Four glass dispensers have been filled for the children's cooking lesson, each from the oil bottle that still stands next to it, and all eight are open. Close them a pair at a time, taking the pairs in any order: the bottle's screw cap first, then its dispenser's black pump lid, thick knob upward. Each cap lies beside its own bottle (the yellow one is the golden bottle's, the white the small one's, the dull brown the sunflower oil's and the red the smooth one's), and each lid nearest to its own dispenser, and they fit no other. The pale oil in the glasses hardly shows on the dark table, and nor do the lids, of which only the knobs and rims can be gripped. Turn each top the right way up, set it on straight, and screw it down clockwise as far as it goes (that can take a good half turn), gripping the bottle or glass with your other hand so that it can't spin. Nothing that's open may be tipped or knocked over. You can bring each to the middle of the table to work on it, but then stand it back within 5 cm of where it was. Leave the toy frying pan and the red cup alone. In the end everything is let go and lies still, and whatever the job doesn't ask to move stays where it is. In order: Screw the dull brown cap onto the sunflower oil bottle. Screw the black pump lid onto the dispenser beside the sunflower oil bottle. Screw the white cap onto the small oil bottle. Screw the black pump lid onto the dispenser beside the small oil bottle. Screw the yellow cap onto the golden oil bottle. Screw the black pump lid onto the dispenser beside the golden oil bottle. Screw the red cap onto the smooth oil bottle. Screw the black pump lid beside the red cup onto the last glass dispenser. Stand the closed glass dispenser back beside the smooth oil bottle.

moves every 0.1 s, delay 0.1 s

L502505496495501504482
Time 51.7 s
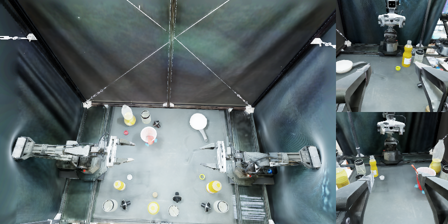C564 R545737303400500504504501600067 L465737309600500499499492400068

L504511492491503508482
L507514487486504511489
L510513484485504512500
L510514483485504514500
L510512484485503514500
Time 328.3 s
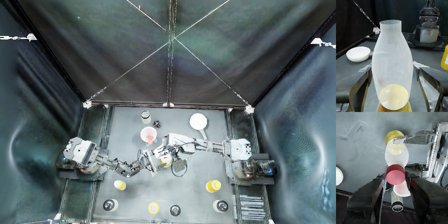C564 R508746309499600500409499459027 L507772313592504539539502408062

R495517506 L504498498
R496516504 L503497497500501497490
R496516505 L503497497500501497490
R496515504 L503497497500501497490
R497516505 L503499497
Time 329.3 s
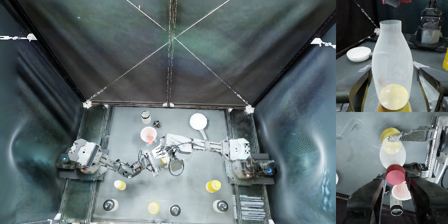C564 R506753310499600500409499459027 L507774314592502540540501408062

R499506503 L502499497
R499505502 L502499497
R499504502
R500502502
hold
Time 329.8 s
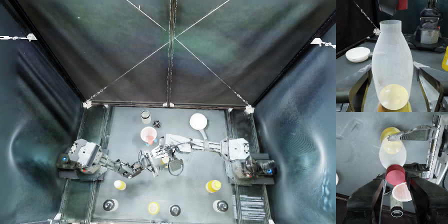C564 R506754311500600500409500459027 L508774313592501540540501408062

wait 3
R500505502
R500508502
R501510502
R502509501
R502505500
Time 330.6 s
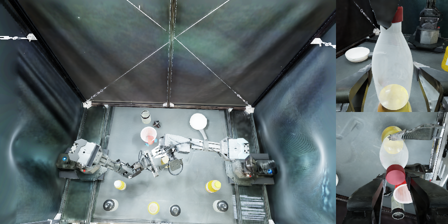C564 R506758312501600500409501459027 L508774313592501539539501408062

R501503499
R501506500
R501507500
R501507500
R501506500
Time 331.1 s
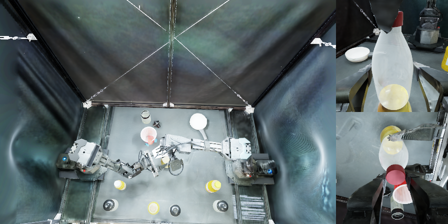C564 R506758312499600500409499459027 L508774313592501539539501408062

R500506500
R500507499
R500507499499521498490
R501507500499542498490
R500507500499533498490
R500507499500514498490
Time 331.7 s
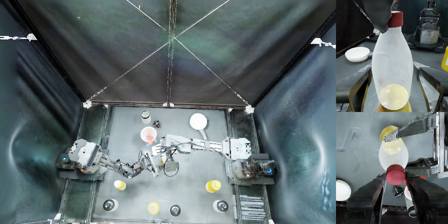C564 R506758312499600501401499486027 L508774313592501539539501408062

R499507499500504499490
R499506499
R499507499
R499507499
R499507499
R499507499
R499507499
R499507499
R499506499
R499507499
R499506499
R499507499
R499506499
R499507499
R500507499499508499505
R500508500499515499500
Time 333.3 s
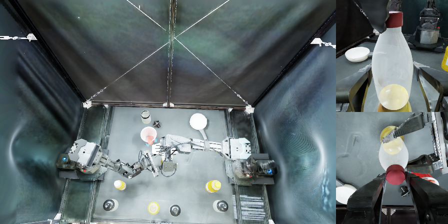C564 R506758312499600501400499496027 L508774313592501539539501408062

R500507500500534499500
R500507500499551499500
R500507500499560499500
R499507500499562499500
R498507500500562499500
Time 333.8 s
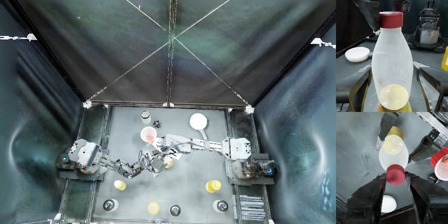C564 R507759311500600501419500558027 L508774313592501539539501408062

R497506501500562499500
R497504501500562500500
R496503501500562501500
R496503502501562501500
R496502502501562501500
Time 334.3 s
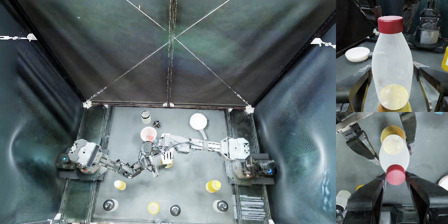C564 R506760310504600500516500599027 L508774313592501540540500408062

R496502503501562501500
R496502504501563501500
R496502505501563501500
R496502506501563501500
R496502507501564501500
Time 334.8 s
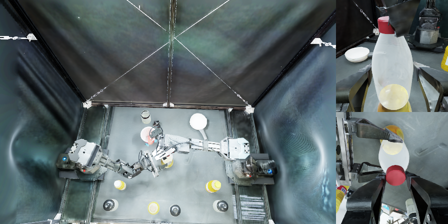C564 R506760310504600498586498551029 L508774313592501539539501408062

R497501507502565501490
R499501506501541501490
R499502507501519500490 L499500502
R499501507501507500490 L499501502
R499501507501505500490 L499500502
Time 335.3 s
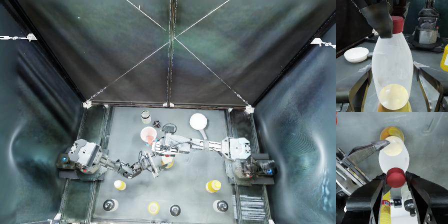C564 R505760310503600498600497491029 L508774312592501539539501408062

R499500507501504501504 L499500502
R499501507501504500500 L499500503
R499501506501503500490 L499501502
R499501505
R499501505501502500504
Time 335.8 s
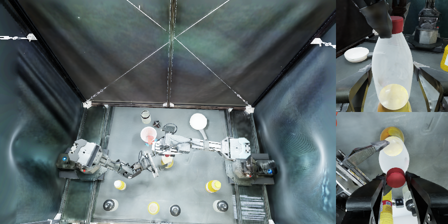C564 R505760310502600498599497488029 L508774313592501539539501408062

R500501505
R500501504501501500490
R500501504
R500500504501500500504
R500501502
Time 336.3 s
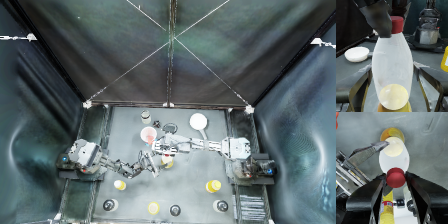C564 R505760311502600498599498487028 L508774313592501539539500408062

R500501502500500500490
R500501502
R500501502500500500504
R500501502
R500501502
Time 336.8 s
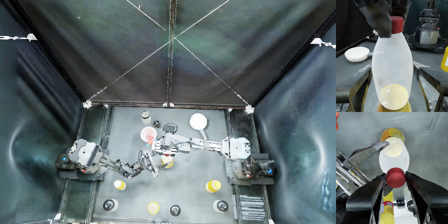C564 R505760311502600498599498487028 L508774313592501539539500408062

R500501502500500500490
R500501502500500500504
R500501502
R500501502500500500523
R500501502500500500522
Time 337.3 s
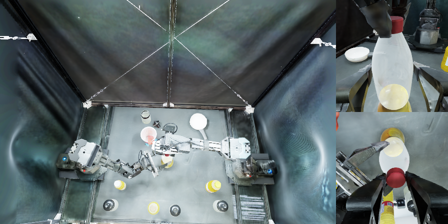C564 R505760311502600498599498486032 L508774313592501539539500408062

R501499500500499500514
R501498491499497500500
R501498487499496500500
R501497488499497500500
R501497490
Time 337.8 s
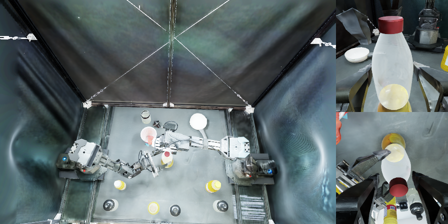C564 R505761313502600499599497484049 L508774313592501539539501408062

R501491496500498500513
R500485500500499501513
R499476501500500501507
R498471500
R498467500
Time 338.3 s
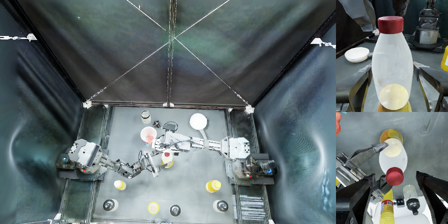C564 R506756312503600499599497486062 L508774313592501539539501408062

R498464500
R496472511501496503506 L500490500
R494480522501491504506 L500481500
R492494534501487506500 L492477500500504500490
R492504545501486506500 L484474499500508498490
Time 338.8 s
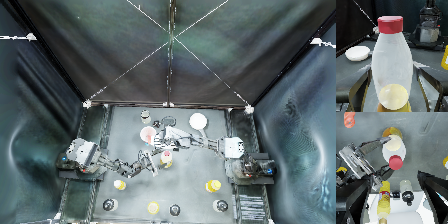C564 R504744314500600499600500496067 L507773313592503539539501408062

R493507538501490505500 L484479500500507498490
R495510535501491505500 L476486504500509497490
R494513534501489505500 L467490504500512497490
R494512532500489505500 L466492504500513498490
R495512536500490506500 L464492505500513498490
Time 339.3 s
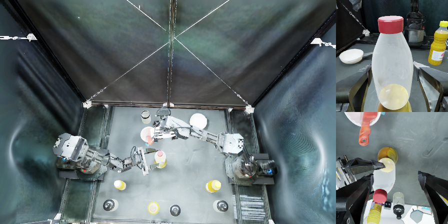C564 R501749329493600499598507518067 L497768312597503524524500403062

R495516537501488506500 L462494505501514499490
R495517535501489506500 L463495506501513499490
R495518535501489506500 L466496508501511499490
R494521535500488506500 L468498508501510499490
R494522534500489506500 L472498508501509499490
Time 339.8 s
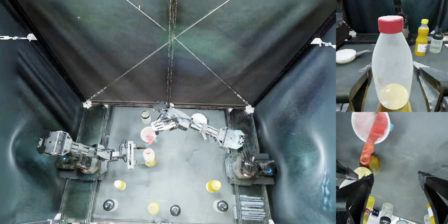C564 R498757343484599497590516540067 L480766314600503503503499400062

R495526535500490505500 L474498508501507499490
R494529535501489505500 L476498508501506499490
R494530535500489505500 L477498509501506499490
R495532535500489505500 L478498511501506499490
R496532534500490505500 L478498512501505499490
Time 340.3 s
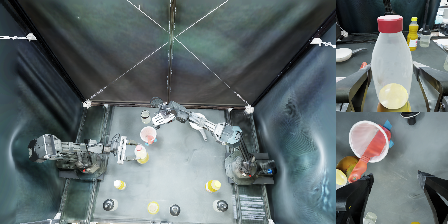C564 R496767355479598495580521556067 L470766317600502493493500400062

R495532533500490505500 L478498512500504499490
R497521523500494504500 L486498508
R497521523500494504500 L487499509500502499490
R496524525500492505500 L484500510499503500490
R495532529500491505500 L480499518499502499490
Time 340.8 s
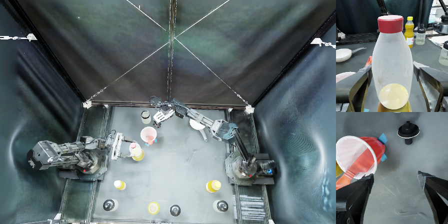C564 R494779364474596491569525568067 L462766321599502487487501401062

R497520525500496504500 L487499516
R496518524501496504500 L486497518
R493522523501493505500 L483497522
R492527525501492506500 L479496531
R492524521500496505500 L479496537499496499490
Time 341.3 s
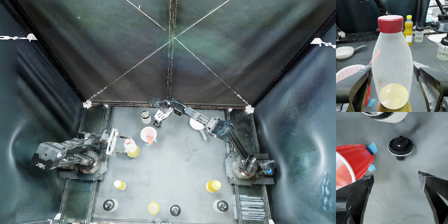C564 R493793372472595487558527577067 L455766327599502485485501401062

R492520515500500503500 L480497538499495499490
R491516509501501503500 L481497539499494499490
R493508506501501503500 L483497542499492499490
R495500505501500503500 L486497544499491499490
R497498503 L488497543499490499490
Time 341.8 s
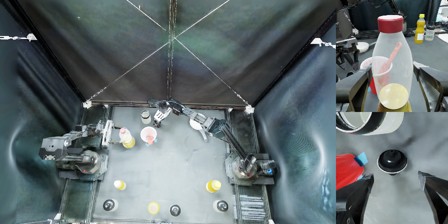C564 R491802376470595487556528578067 L447766343600503492492500400062

R497497503 L490497545500488498490
R497496503 L492497548500486498490
R497495503 L493497548500485499490
R498496503 L495497549500484499490
R498497503 L496498550500483499490
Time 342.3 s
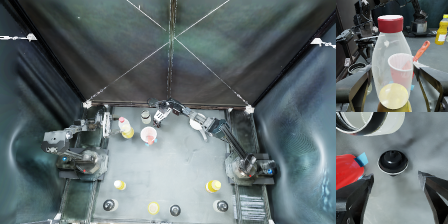C564 R490802376470594487555529578067 L443766361599502511511500401062

R499497501 L497497547500483499490
R500498501 L499497546500483499490
L502497547500483498490
L502497538501487498490
L501505527501490499490
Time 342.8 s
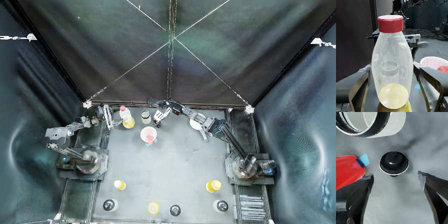C564 R490801376469594487555529578067 L443767377595503532532499405062

L500514522501492499490
L499517516501495499490
L499515510501497499490
L499507506
L499502504
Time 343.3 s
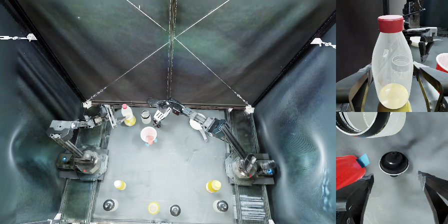C564 R490801376469594487555529578067 L443774383592503539539499408062

L500498503501499498514
L500499503501499499506
L500499502501500499505
L499500503
L499499503
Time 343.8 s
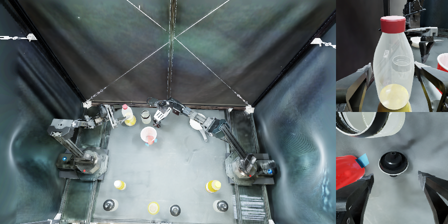C564 R490801376469594487555529578067 L444774383592502539539499408066

L499499503
L499499502
hold
L494499499
L488500496
L479500493
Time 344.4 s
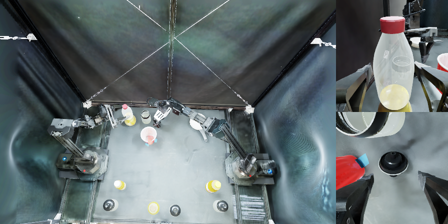C564 R490801376469594487555529578067 L443773383592501538538500408066

L475500489
L476500488
L481501489
L485501489
L488502490
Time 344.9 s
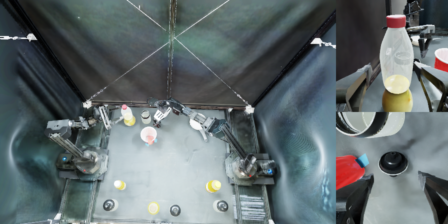C564 R490801376469594487555529578067 L434773381592501539539501408066

L491501491
L492501492
L493501491
L492501492
L492501492
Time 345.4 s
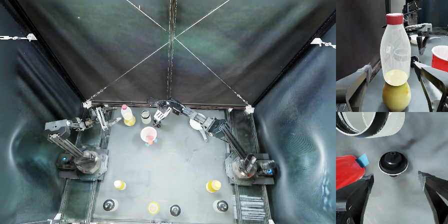C564 R490801376469594487555529578067 L430773379592501539539501408066

L496501493
L498501495
L501501495
L500501495
L500501496
L500501496
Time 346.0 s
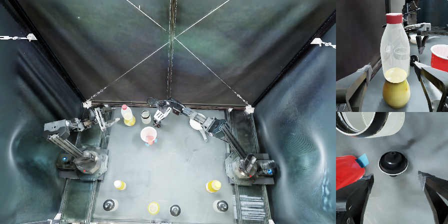C564 R490801376469594487555529578067 L428773378592501539539502408066

L500501497
L500501498
hold
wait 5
R495506500500498500500
R490510500500496500500
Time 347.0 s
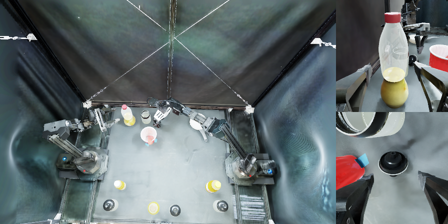C564 R490801376469594487555529578067 L428773378592501539539500408066

R489514499500495500500
R492519497499496499500
R493518496
R493518494
R495516495
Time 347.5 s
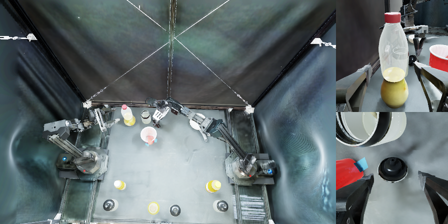C564 R488803378469594486552529580067 L428773378592501539539500408066

R494514494
R493516493
R493515494
R494514494
R494513494
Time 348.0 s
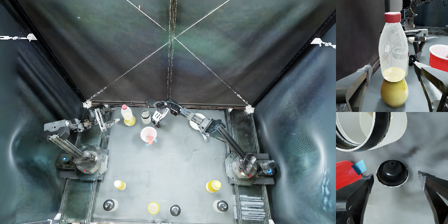C564 R487806377469594486552529580067 L428773378592501539539500408066

R495512495
R495510495
R495509494
R496510494
R497506496
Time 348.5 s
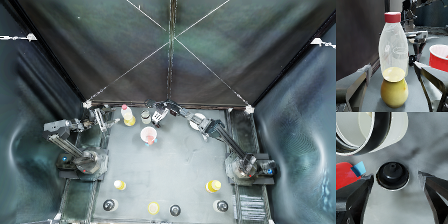C564 R486808377469594486552529580067 L428773378592501539539500408066

R498505497
hold
hold
hold
R500500501500500500467
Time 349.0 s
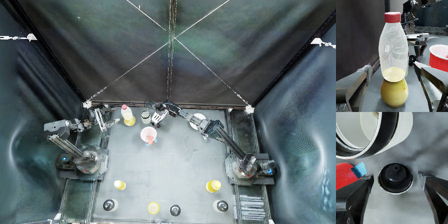C564 R486809376470594485551529581067 L428773378592501539539500408066

R500500501500500500467
R501500501500500500480
R501499500500500500480
R501499500500501500480
L501485499
L501470499
L501469499
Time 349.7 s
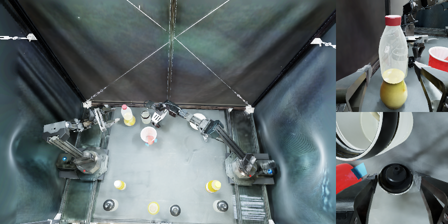C564 R485809376469594485551529581055 L428771377592501539539498408066

L510476491500495504474
L518480484498491507473
L520486481498492506484
R504487500 L522490478497494502500
R508474499499502501490 L523493476494494499500
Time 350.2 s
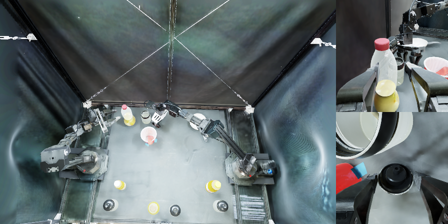C564 R486809375470594485551529581055 L433761372588507547547498412041

R508465499498502502490 L526493474493496498500
R513462492495506505490 L527494473490498496500
R520466486491510507490 L525494475487500495500
R520470487491511507490 L521495479487500495500
R520472485491512508490 L520495480487501495500
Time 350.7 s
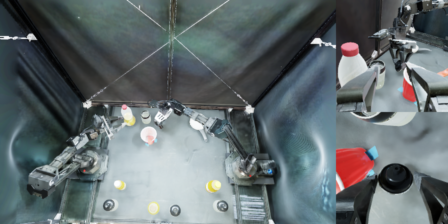C564 R491798370465592480555537574055 L444757360587509549550484415041

R520473480489512508490 L520496481484502494500
R515477483491510507490 L517497484487502496500
R514477481490511508490 L517495485487502497500
R514477477488513508490 L519492484485502496500
R510481483491511507490 L516491487489502497500
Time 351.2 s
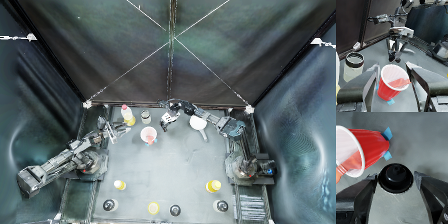C564 R499789361453584473562553558055 L451758351588514545547461420041

R508481482490512507490 L517490487487502498500
R509480476487513508490 L518489487484501498500
R506483482490510506490 L516490489490502499500
R504484480490511506490 L517491487489502500500
R503483475488513508490 L518489487485500500500
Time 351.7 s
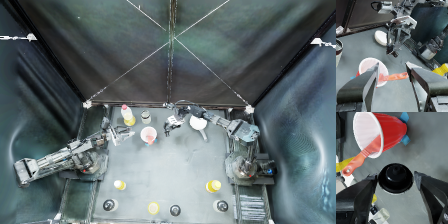C564 R503780351440575470564567538055 L457756344590520539543443431041

R501487481491510506490 L516491488489501500500
R497487477490510506490 L516492487489501502500
R495487468487511507490 L517492488486499503500
R495490474490508506490 L515493488490501503500
R493490473490509506490 L516492487488501503500
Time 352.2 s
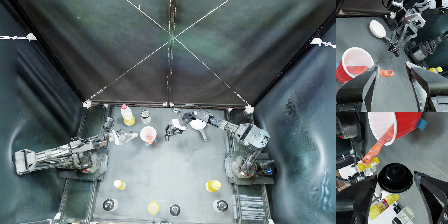C564 R504773341428563471562577516055 L463755338589529536545429446041

R491489470487511507490 L517491489484499504500
R491492475490508505490 L515493488486500503500
R488493472490508505490 L516493485484500503500
R486493470488511506490 L517492485484498504500
R488494474490509505490 L515493487489499504500
